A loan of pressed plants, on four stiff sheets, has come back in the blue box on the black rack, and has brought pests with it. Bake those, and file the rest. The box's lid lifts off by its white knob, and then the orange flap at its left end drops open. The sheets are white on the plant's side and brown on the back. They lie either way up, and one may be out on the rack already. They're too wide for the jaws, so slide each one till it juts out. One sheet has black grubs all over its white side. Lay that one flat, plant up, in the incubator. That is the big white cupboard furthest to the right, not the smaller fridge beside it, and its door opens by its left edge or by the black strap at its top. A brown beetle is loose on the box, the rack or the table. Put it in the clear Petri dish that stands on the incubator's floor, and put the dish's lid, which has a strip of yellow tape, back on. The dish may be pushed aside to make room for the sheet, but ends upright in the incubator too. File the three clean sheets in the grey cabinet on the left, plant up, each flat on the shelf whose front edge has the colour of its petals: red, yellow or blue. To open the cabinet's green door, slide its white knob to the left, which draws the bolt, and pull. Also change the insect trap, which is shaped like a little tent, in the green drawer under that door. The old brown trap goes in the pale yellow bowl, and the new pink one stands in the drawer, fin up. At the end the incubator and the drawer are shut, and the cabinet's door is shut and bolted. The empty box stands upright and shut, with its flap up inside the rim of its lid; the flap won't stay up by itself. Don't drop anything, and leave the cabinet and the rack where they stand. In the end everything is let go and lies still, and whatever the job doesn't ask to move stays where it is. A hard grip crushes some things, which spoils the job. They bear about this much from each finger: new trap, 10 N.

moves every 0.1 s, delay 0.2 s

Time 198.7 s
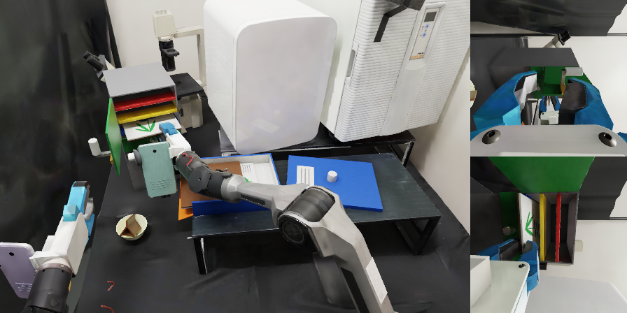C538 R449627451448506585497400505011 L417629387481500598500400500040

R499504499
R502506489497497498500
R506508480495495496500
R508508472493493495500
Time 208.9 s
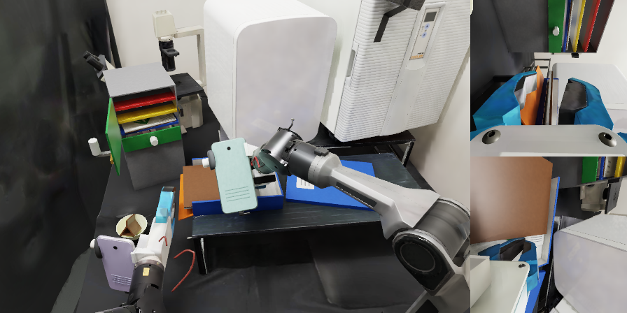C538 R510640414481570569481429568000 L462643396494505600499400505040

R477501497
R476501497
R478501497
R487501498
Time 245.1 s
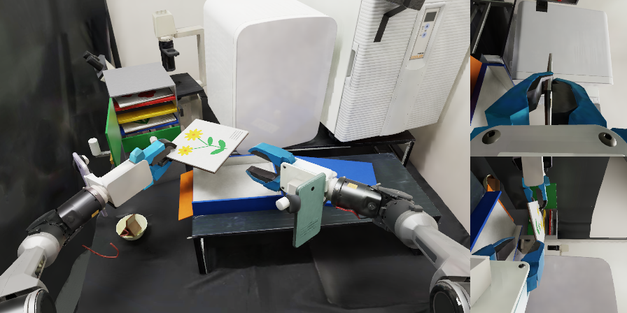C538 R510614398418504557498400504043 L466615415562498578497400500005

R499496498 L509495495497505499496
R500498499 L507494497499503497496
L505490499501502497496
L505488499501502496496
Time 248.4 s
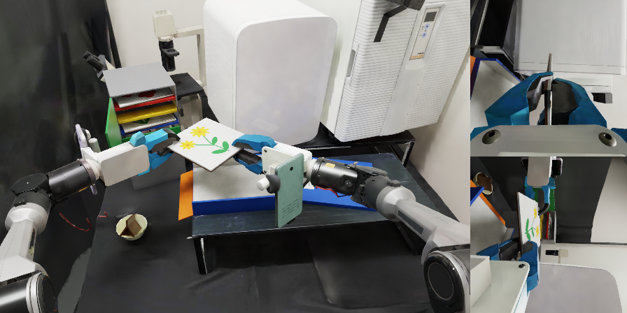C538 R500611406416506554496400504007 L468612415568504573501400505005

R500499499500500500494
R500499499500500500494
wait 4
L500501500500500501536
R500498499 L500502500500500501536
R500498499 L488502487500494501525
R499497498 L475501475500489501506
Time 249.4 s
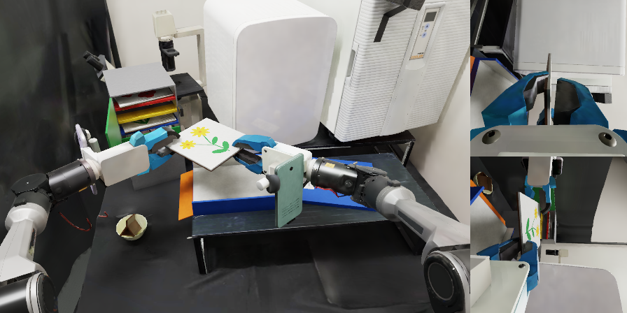C538 R500611407417507555495400505006 L468612415568504573501400505034

R498496498 L461506470500481500500
R499497498 L449511473500476500500
R490498503503502506494 L442519477500471500500
R481499509504506511494 L438522479500468499500
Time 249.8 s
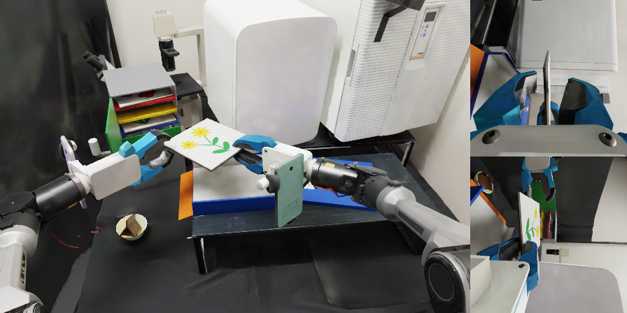C538 R500611406417507555495400505006 L460613404558504582502400504040

R476502515505510512494 L436523480501466499500
R478507521504513510494 L435523479501466499500
R481509524503516505494 L435523478502466499500
R481509523502516502494 L435523477502467498500
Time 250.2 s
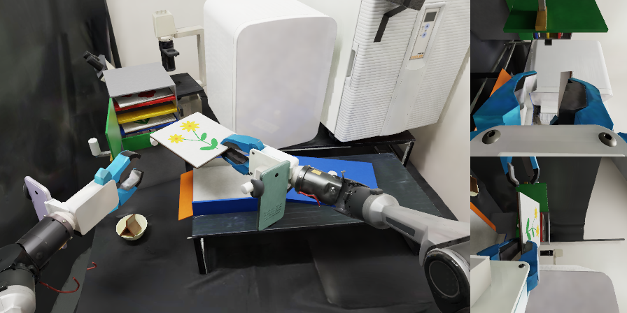C538 R491610408420494560507400499006 L442620396526503597501400503040

R480509521501516499494 L437523478501468498500
R479507521501516498494 L440522478501470498500
R479502520500516497494 L459515485500480499500
R479499519499516497494 L477509492499489499500
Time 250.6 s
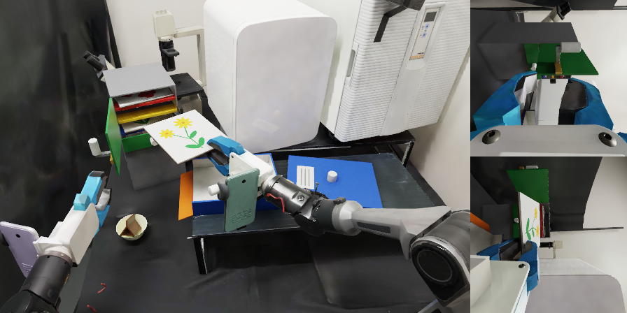C538 R483615414431494572506400497006 L423627389491500600500400500040

R478499514498516497494 L491503497499496499500
R477501510497515497494 L497502499
R474502504497515497494 L498502500
R470502499497516497494 L498502500
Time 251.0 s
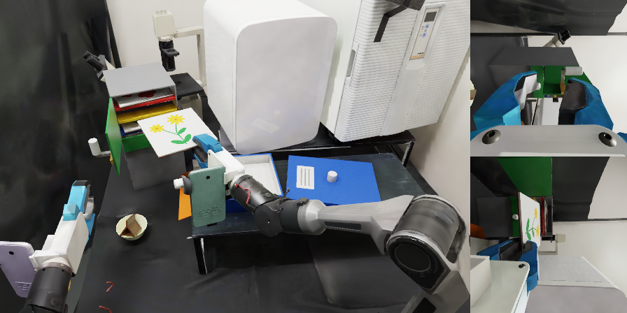C538 R474615418443498582503400500006 L418629387482500598499400500040

R467499496498517497494 L498502500
R467496495498519497494
R482497498500514497494
R497498501501509497494
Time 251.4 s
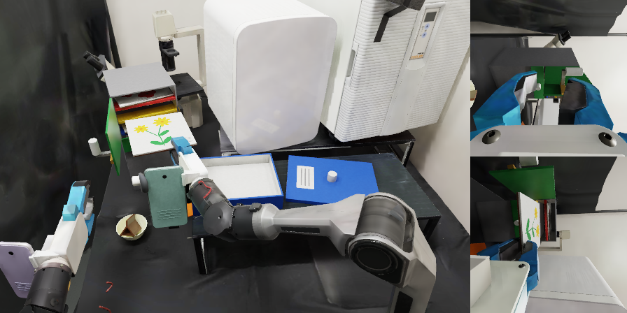C538 R460615416457503590502400504006 L417629387481501598499400501040

R505499504502504497494
R506497506503503498494
R503497505503502498494
R503497504503501498494
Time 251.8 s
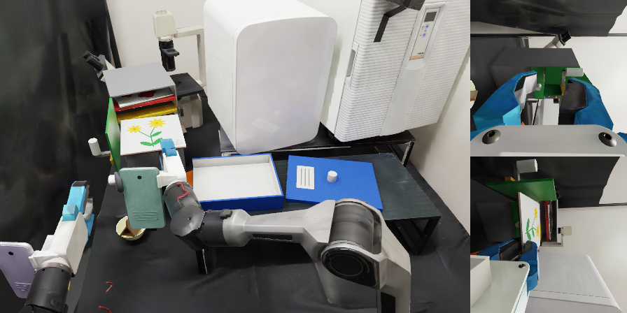C538 R458616415463505593502400506006 L417629387481501598499400501040

R502497503502501498494
R501497502
R500498501
hold
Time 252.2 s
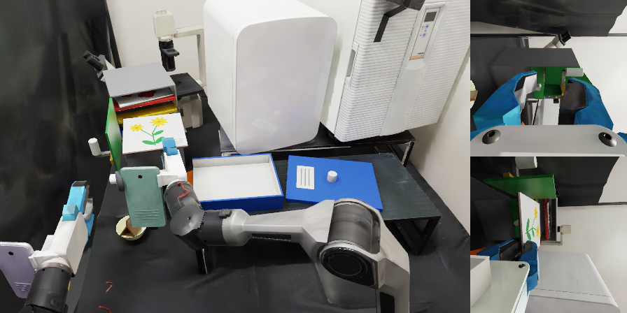C538 R459615416464504593500400504006 L417629387481501598499400501040

hold
hold
hold
R499500504
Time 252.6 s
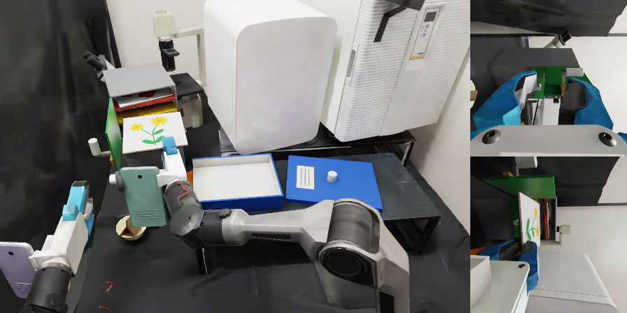C538 R459615416464504593500400504006 L417629387481501598499400501040

R498500508499499499494
R495500512
R490500513
R486502510
R483504507
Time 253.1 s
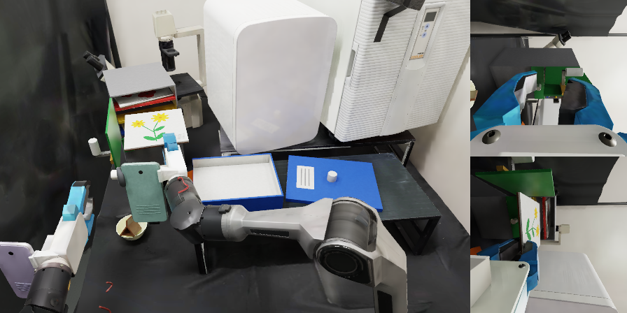C538 R459614420465503594499400503006 L417629387481501598499400501040

R484505507498498500494
R485505507498497500494
R490505511498496500494
R493504514498496500494
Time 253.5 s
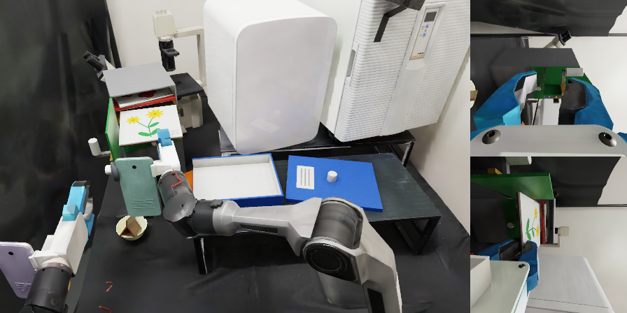C538 R455614423464503593499400502006 L417629387481501598499400501040

R494502516499495500494
R494500516499495500494
R494500509499495500494
R493501502499496501494
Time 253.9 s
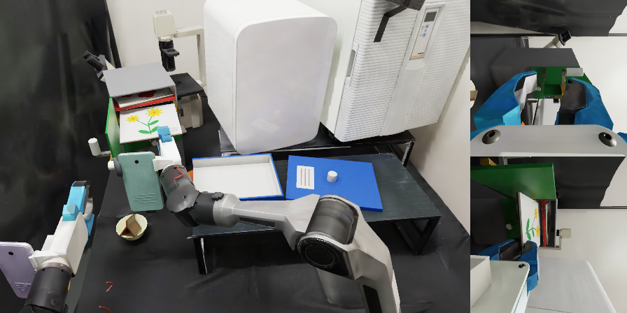C538 R454615429461504592497400503006 L417629387481501598499400501040

R493501498499497501494
R494501496
R495502496
R495502497
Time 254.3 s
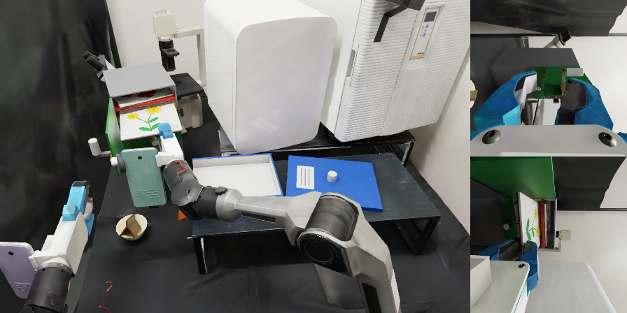C538 R454615431460504591497400503006 L417629387481501598499400501040

R496502497
R497501498
hold
hold
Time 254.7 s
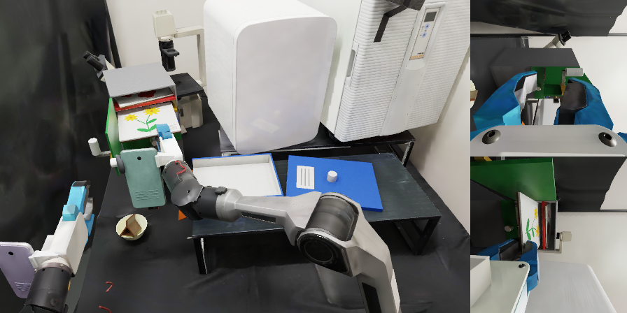C538 R453615430458505591498400504006 L417629387481501598499400501040

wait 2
R500500509500498500494
R499500519500496500494
R498500527500495500494
R498500532501495500494
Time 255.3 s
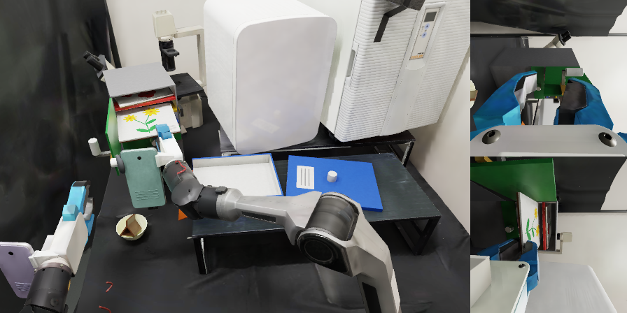C538 R453616432457505590498400505006 L417629387481501598499400501040

R497501532501495500494
R496502532501495500494
R495502528501496500494
R495502525
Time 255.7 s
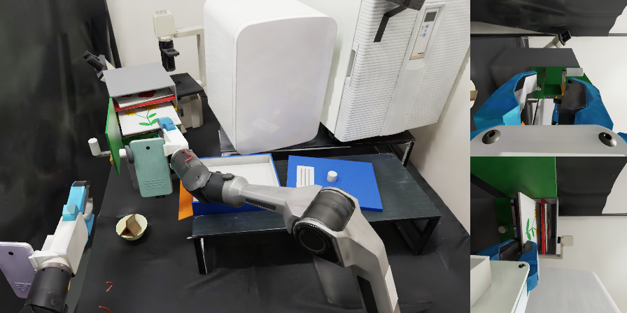C538 R452616442451505587498400504006 L417629387481501598499400501040

R495502520
R496502518
R498501513
R501501508
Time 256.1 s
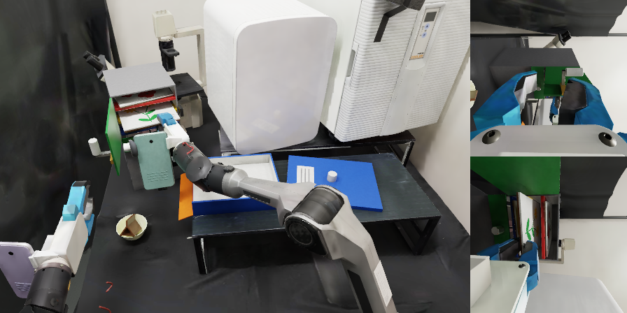C538 R449617449449504586499400504006 L417629387481501598499400501040

R503501505
R504501504
R504501504
R504501504
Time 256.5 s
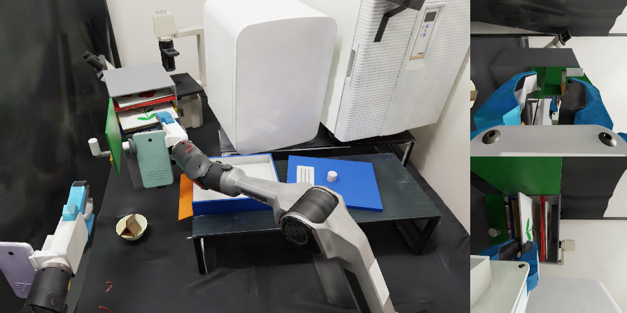C538 R449618450448504586498400504006 L417629387481501598499400501040

R504501504
R503501503
R502501502
hold
hold
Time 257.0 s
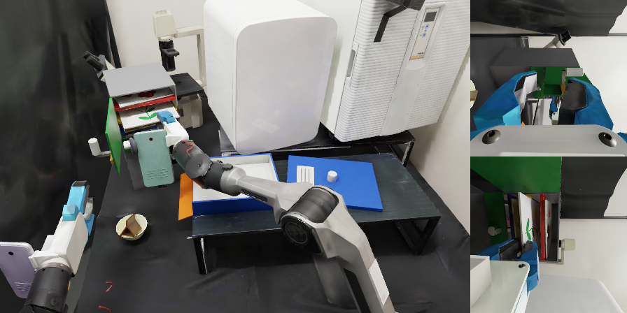C538 R449618451449504586498400504006 L417629387481501598499400501040

hold
R500502501499500500518
R500503501499500499518
R500503500500500499513
R498504499
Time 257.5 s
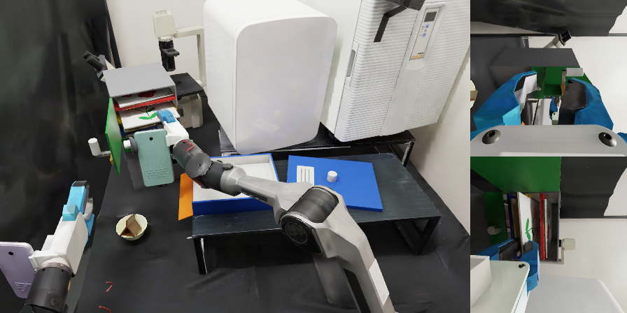C538 R450617451450504586499400504022 L417629387481501598499400501040

R501505489501497500500
R504504481502495500500
R508503472503493501500
R509498468504492502500
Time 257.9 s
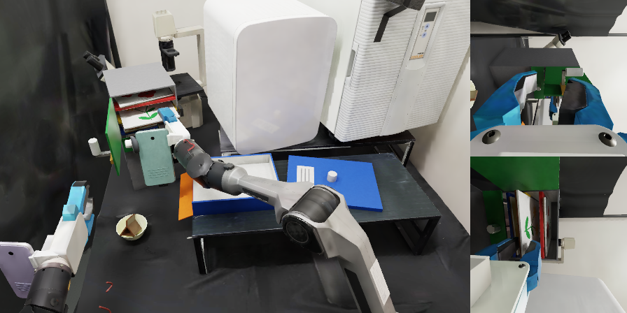C538 R451618449448504585499400504024 L417629387481501598499400501040

R507496477504494502500
R502496487503497501500
R500497494
R501500496
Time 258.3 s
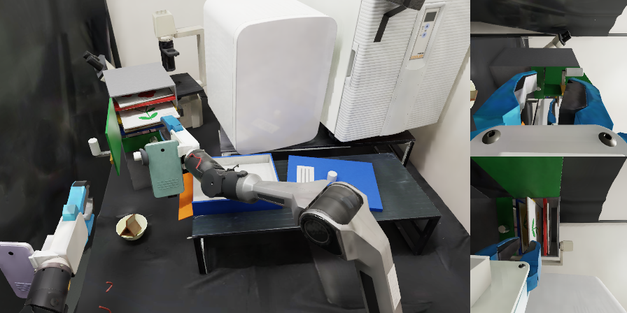C538 R453618442443500582501400501024 L417629387481501598499400501040

R500501496
R500501496
R499501497
R498500497
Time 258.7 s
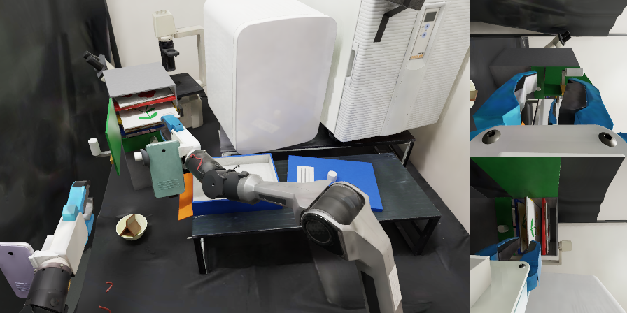C538 R454618442443500582501400500024 L417629387481501598499400501040

R498500497
R499500498
hold
hold
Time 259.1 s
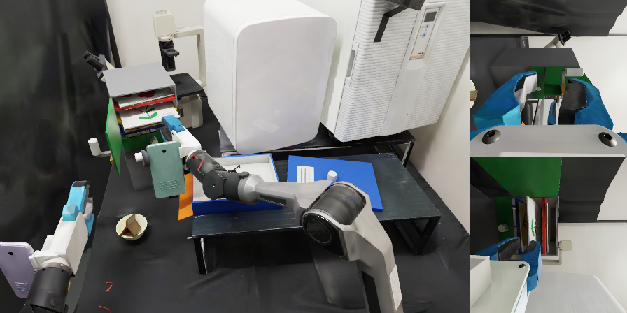C538 R454618442443500582500400500024 L417629387481501598499400501040

hold
hold
R495502499499500500476
R491504498499500500476
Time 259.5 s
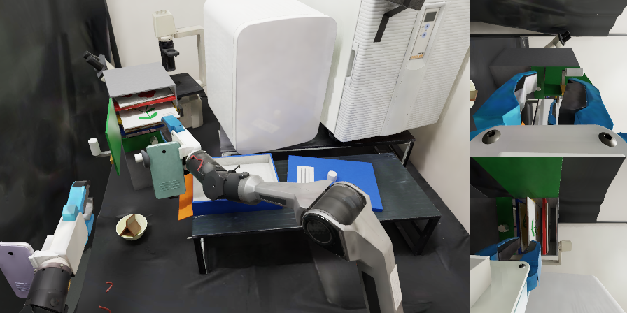C538 R454618442443500582500400500024 L417629387481501598499400501040

R488505497499500501491
R486507498
R491507500
R496506502
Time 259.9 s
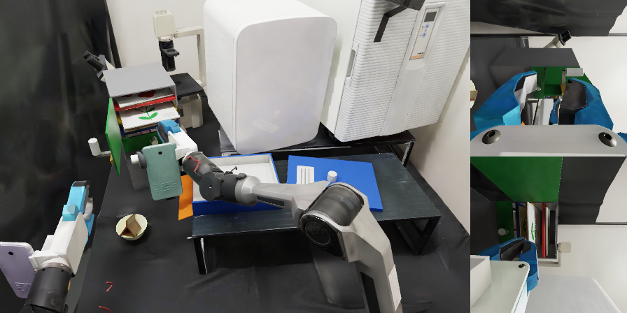C538 R451618440442499582500400499000 L417629387481501598499400501040

R495503510
R493502519
R490503524
R490506527
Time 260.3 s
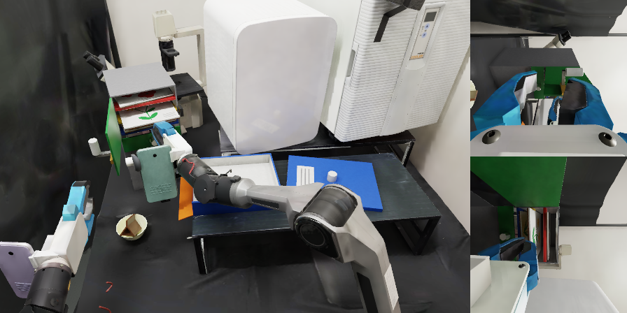C538 R447617441442498582501400499000 L417629387481501598499400501040

R490508527
R490510526
R491511524
R493510522
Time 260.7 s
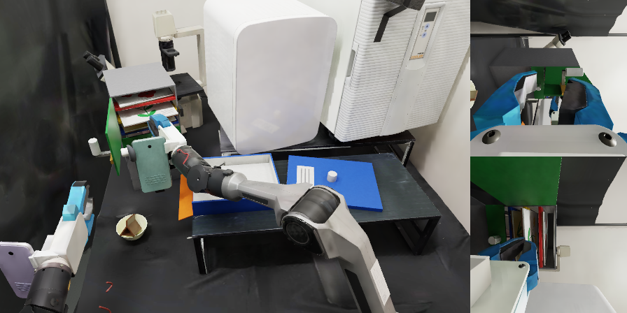C538 R444616448443497582502400498000 L417629387481501598499400501040

R494510519
R495510517
R497511512
R498511508
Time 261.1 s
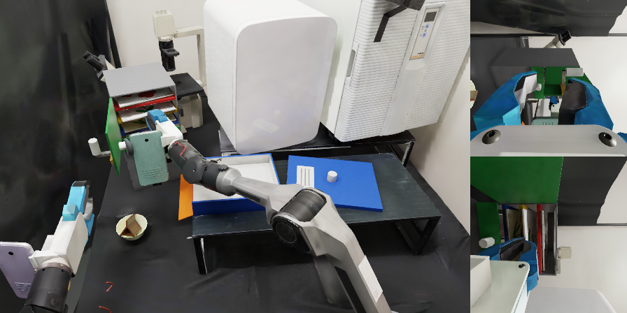C538 R442617454443498582502400498000 L417629387481501598499400501040

R499511505
R499510504
R500509504
R500509504
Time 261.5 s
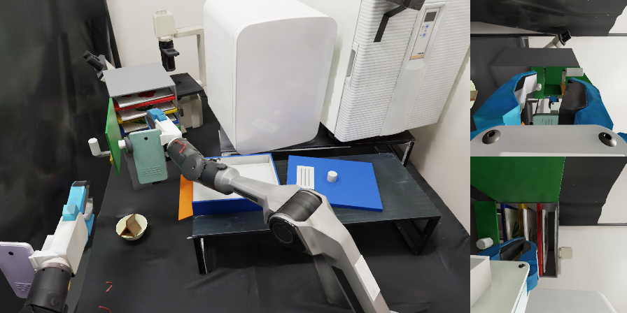C538 R441617455443498582501400498000 L417629387481501598499400501040

R500507503
R500505502
R500503502
R500503501
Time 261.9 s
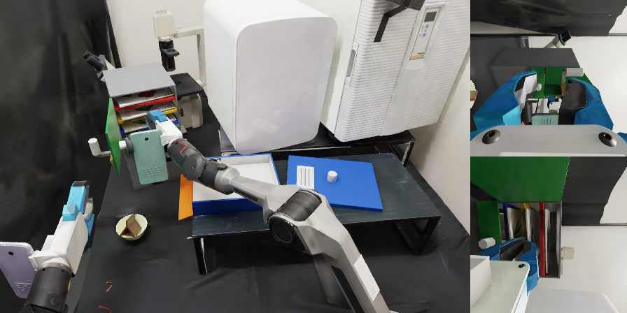C538 R441618455443499582501400500000 L417629387481501598499400501040

R512500482500500499540 L500494502497499514500
R525497462500500499540 L499489505493498527500
R537493451497499501540 L497485507489498536500
R542481448497497504520 L496485507486498538500
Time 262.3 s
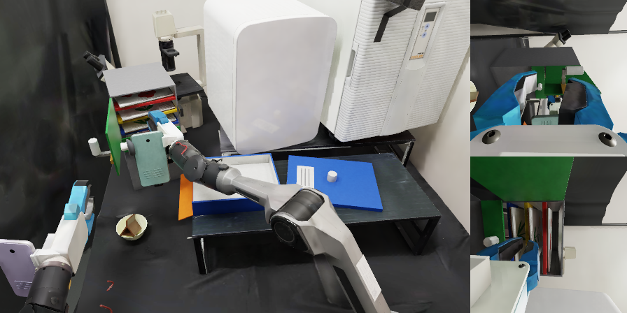C538 R446622452443503582498400503032 L418627388482501598512401503040

R550479455490496507506 L495486506484499537500
R557483463485496508500 L494491507481499536500
R564490471481499508500 L492494506480500533500
R543496481486500505500 L495499504483502524500
